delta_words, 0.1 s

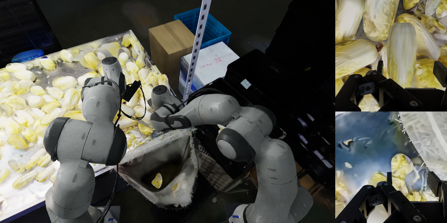R -35 1063 591, 0 100 0, -11 0 -99, 57. L -256 964 679, 0 100 0, -42 0 -91, 78. Camera 1121, 0 84 55, 100 0 0

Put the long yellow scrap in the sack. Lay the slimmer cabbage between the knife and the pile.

R down 7 away 1 tipaway 0 open 1 L right 0 open 1
